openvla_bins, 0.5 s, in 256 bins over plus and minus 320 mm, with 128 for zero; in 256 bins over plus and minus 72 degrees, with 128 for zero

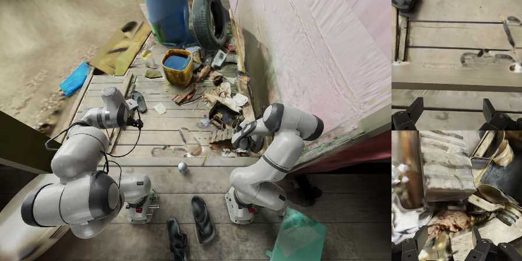R 366 28 1330, -4 9 100, 10 -99 9, 69. L -383 -7 1043, -2 46 89, 100 0 2, 88. Camera 1167, 0 -45 -89

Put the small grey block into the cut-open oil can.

128 131 158 126 126 130 202 128 128 128 128 128 128 255
